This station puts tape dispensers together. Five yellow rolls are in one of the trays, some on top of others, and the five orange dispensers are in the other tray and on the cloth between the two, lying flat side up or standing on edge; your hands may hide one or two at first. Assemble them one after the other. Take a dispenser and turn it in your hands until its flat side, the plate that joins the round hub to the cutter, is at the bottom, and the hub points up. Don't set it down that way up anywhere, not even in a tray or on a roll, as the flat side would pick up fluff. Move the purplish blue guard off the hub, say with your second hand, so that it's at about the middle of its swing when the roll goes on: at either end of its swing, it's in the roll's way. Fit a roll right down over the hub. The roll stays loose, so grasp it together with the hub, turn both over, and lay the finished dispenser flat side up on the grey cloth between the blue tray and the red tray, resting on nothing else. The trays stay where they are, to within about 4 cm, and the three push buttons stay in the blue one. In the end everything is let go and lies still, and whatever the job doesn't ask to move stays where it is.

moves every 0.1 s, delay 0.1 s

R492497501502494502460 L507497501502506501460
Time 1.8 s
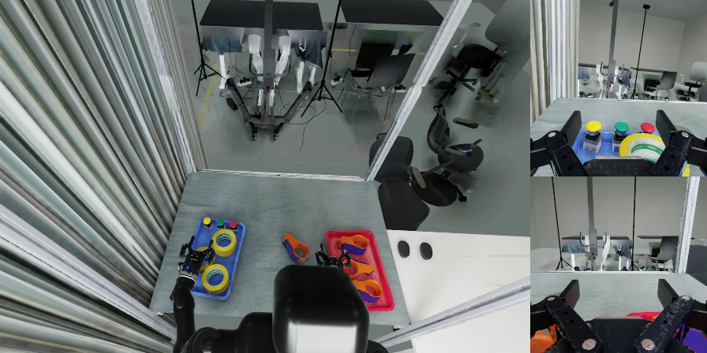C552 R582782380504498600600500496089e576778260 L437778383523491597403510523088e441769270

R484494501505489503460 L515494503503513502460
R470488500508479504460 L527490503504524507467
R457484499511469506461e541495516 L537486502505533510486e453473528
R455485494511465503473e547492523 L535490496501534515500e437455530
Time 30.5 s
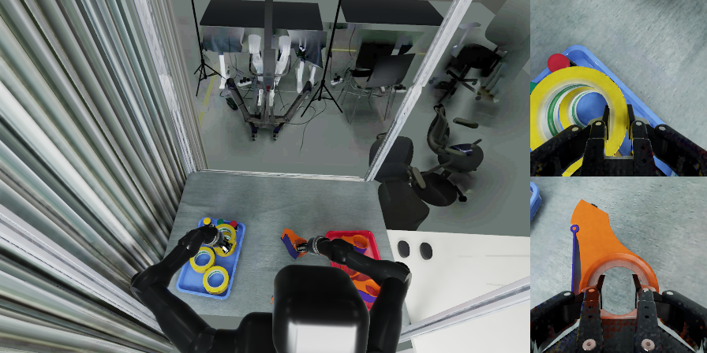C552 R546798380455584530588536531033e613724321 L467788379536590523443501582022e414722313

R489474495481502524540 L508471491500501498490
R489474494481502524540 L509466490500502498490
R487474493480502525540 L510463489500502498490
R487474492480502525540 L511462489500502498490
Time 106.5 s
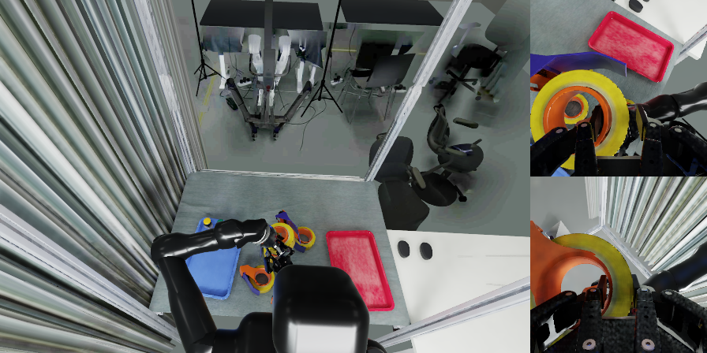C552 R510735355452423543423513438031e582774284 L525728352557581513455518588046e430698332

R500499499e505497506 L462475505
Re506497507 L448480504
R502502500505499496490 L445497506500495497500
R507506501509498493490 L448512506500493494500
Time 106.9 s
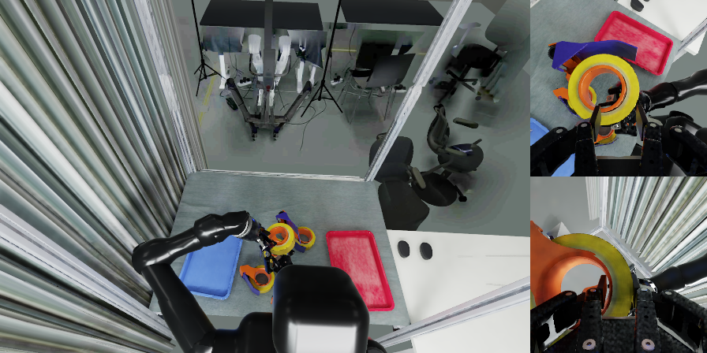C552 R511737355450423540424518438031e587772287 L505722354560579515454518587046e416698319

R515516505516497485490 L453534505500488492500
R520523507522497479490 L457548507500483491500e467528450
R524526511523497476490 L456556504499481496500e474523453
R524526511524496476490 L455557503499480500500
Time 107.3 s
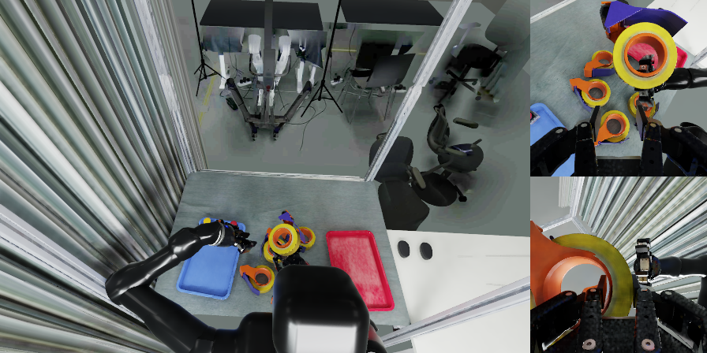C552 R518745356429432518436552444031e595766294 L490736358563572529440521577046e404704305

R525526511524496477490 L453554501500480505500
R525526511524497477490 L451553498499480509500
R525525512524497476490 L451549496499482513500
R526525512524496476490 L451546495499484515500
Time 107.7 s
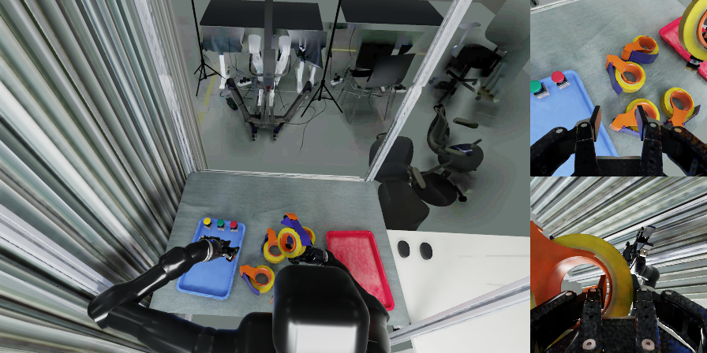C552 R528758359408461494465587465031e603757304 L470757360543577547419511557046e398706293

R526525512525496477490 L465532495498489511500
R526525512524497477490e506480516 L477522495498493508500
R526525512524497477490 L488511498499496504500
R526524513524497478490 L496505497
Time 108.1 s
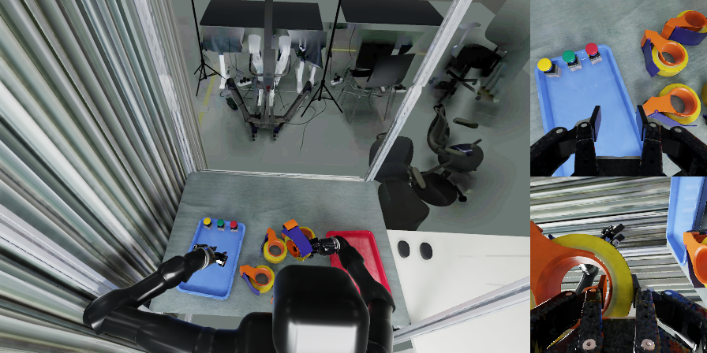C552 R539770362402501481501600497031e607748311 L460766359528582550412501547046e397706290

R526524512524496477490 L498502499
R526524512524496478490 L498501499
R527524512524497478490 L498501499
R526525511523497478490 L498501499
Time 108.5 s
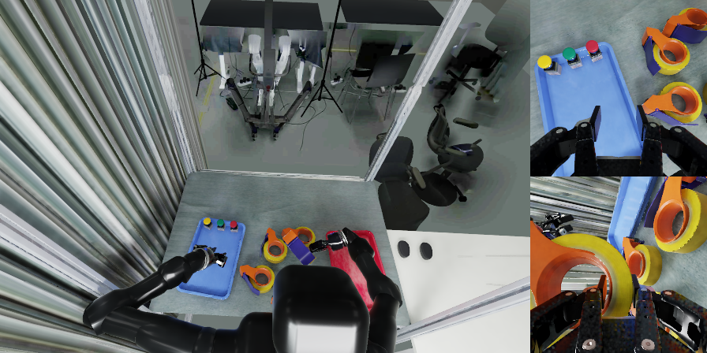C552 R551783366411542483536588532031e612741313 L460766359528582550412501547046e397706290

R527524511523496478490 L498501499
R526524511524496477490 L498501499
R526523511524496478490
R526524510523495478490
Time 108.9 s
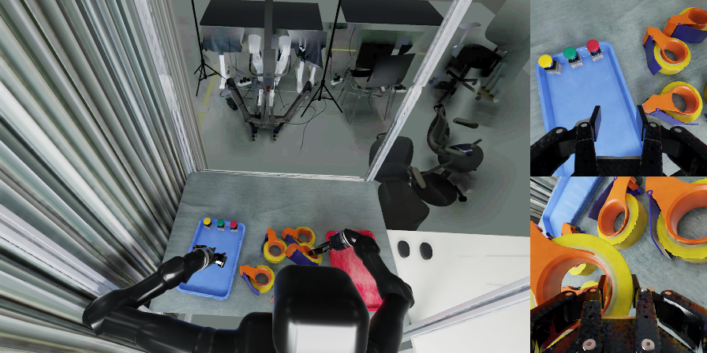C552 R562795371433574499559554560031e619736311 L459766359528582550412501547046e397706290

R524525509521496480490
R520526507519497482490
R513530503511498489490
R505532499504499496490e492516496
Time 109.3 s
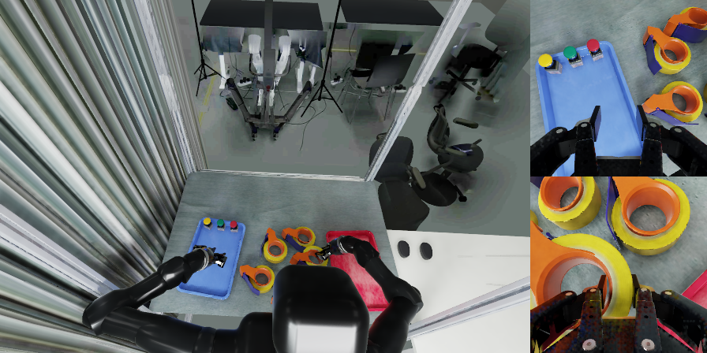C552 R571806374455588517566520572030e621737308 L459766359528582550412501547046e397706290

R502528499e490516498
R498521499
R498511501
R498507500
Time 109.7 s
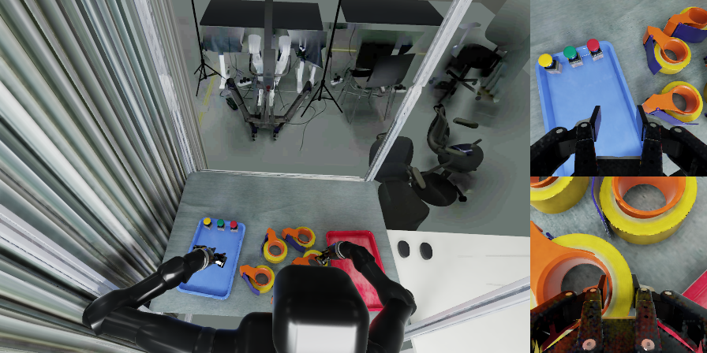C552 R572815374457588518566518573030e619741308 L459766359528582550412501547046e397706290

R499503500
hold
hold
hold
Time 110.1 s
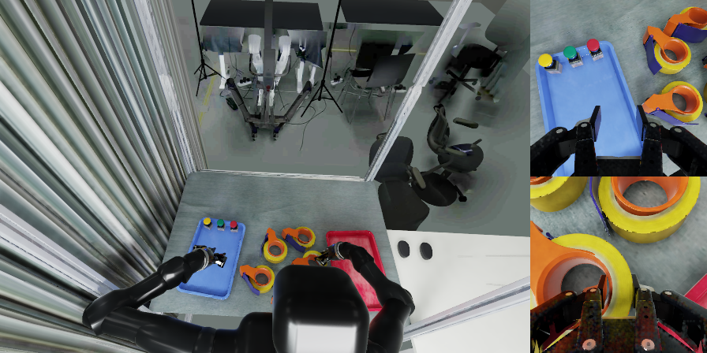C552 R572816374456588518566518573030e618741308 L459766359527582550412501547046e397706290

R499499500500500500518
R500499500500500500518
R500494500500500500514
R501489500
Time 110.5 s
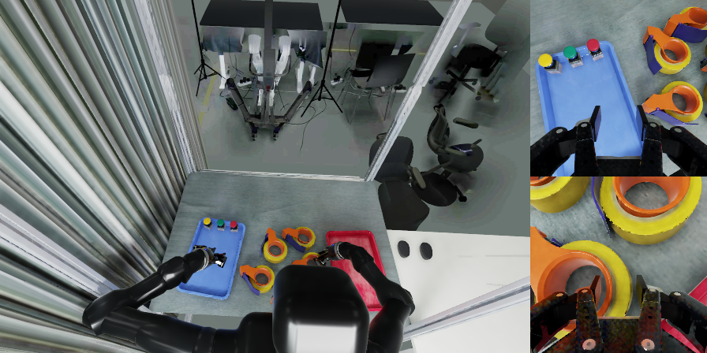C552 R571815374456588518566518573046e619740307 L459766359527582550412501547046e397706290

R504475499501502500500
R507464497502503499500
R518455488505509498500
R525450480508514498500
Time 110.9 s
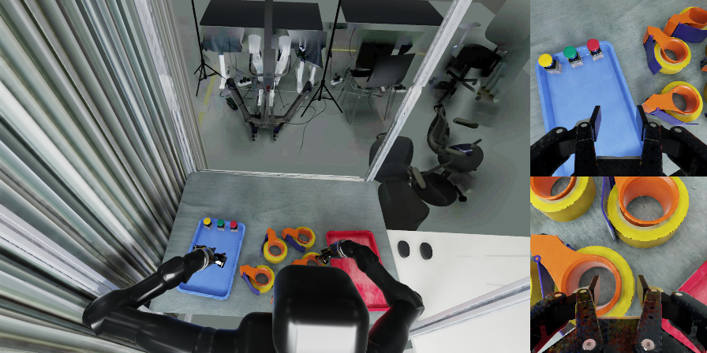C552 R574801372458588524571515569046e627734301 L459766359527582550412501547046e397706290

R532449472508516498500
R533448469508517498500
R534449470508516497500
R533451470508516497500
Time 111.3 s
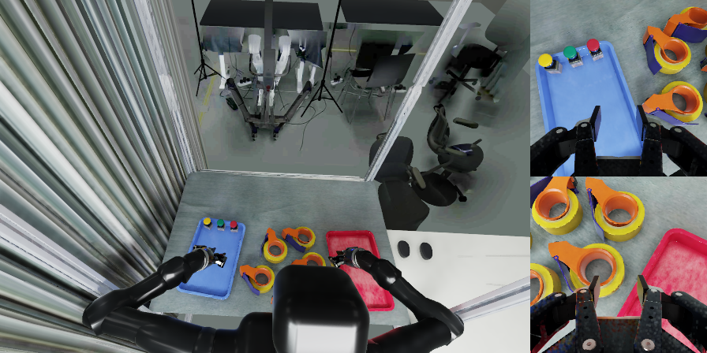C552 R588776359471584546588504547046e642720284 L459766359527582550412501547046e397706290

R525463478506512498500
R517476484503508498500
R509489493501505499500
R503497498
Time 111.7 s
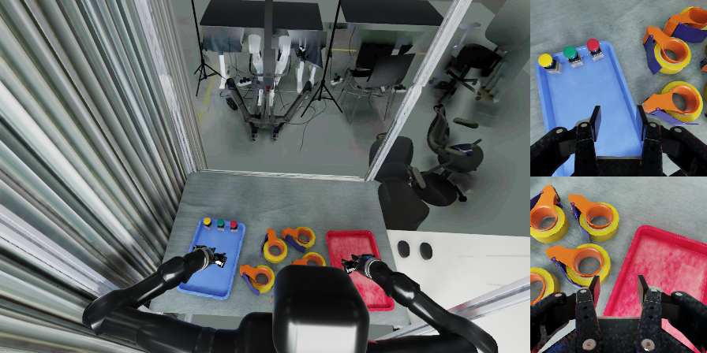C552 R593767353478582553592500538046e647711275 L459766359527582550412501547046e397706290

hold
hold
hold
hold
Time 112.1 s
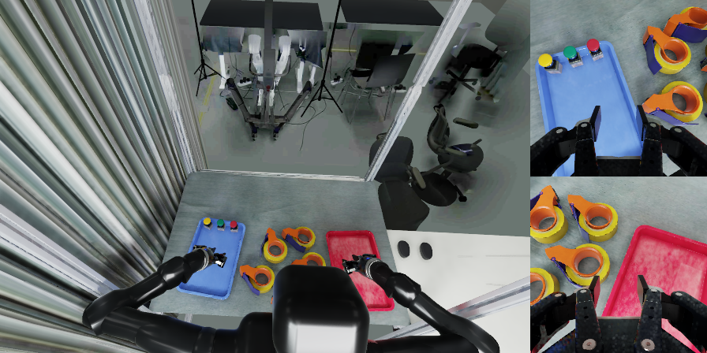C552 R593767353478582553592500538046e647710275 L459766359527582550412501547046e397706290

hold
hold
hold
hold
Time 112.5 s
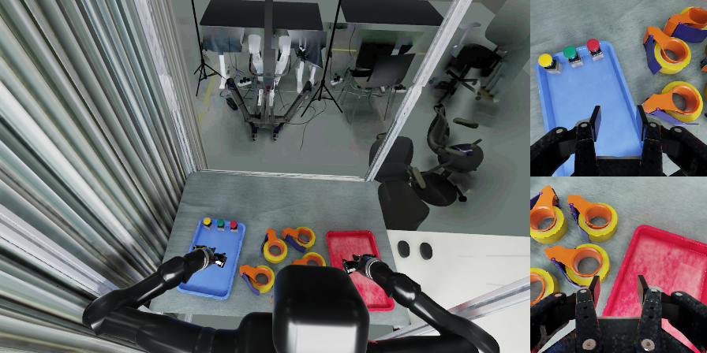C552 R593767353478582553593500538046e647710275 L459766359527582550412501547046e397706290

hold
hold
hold
hold
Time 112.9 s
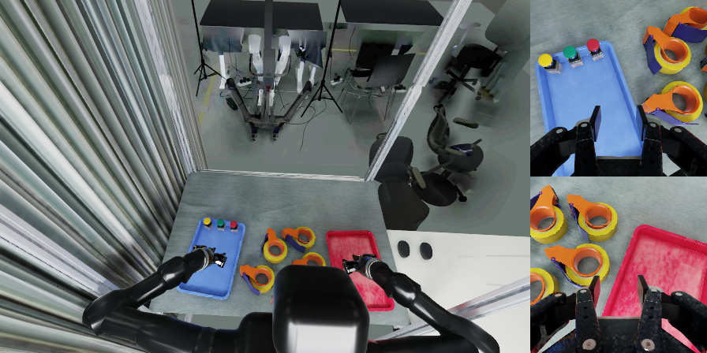C552 R593767353478582553593500538046e647710275 L459766359527582550412501547046e397706290

done
